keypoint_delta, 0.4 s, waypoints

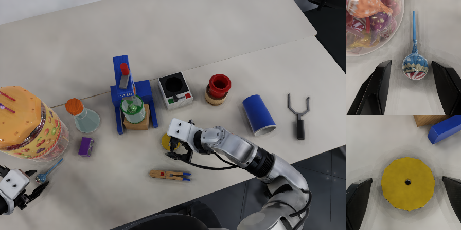R -2 664 203, -69 70 20, 29 1 96, 76. L -371 663 94, 36 69 63, 76 17 -63, 42. Camera 680, 0 92 40, 100 0 0

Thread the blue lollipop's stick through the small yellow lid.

R497505499499500496502500504 L502503501480496515523506480
